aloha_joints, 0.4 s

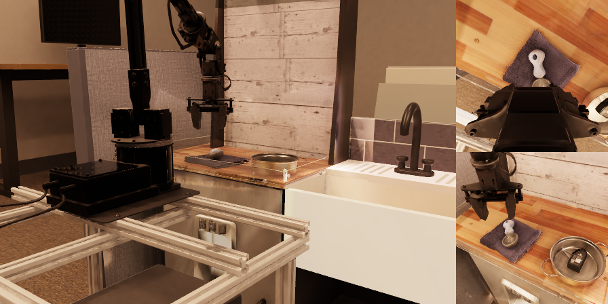R joints 13 -3 37 4 55 -16, 246 58 83, 3 3 -100, 47 -88 -1, 41. Camera -516 -560 203, 79 59 -18, 60 -80 0
[0.223, -0.060, 0.638, 0.073, 0.968, -0.284, 0.81]

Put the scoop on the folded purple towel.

[0.349, -0.108, 0.553, 0.049, 1.129, -0.034, 1.00]
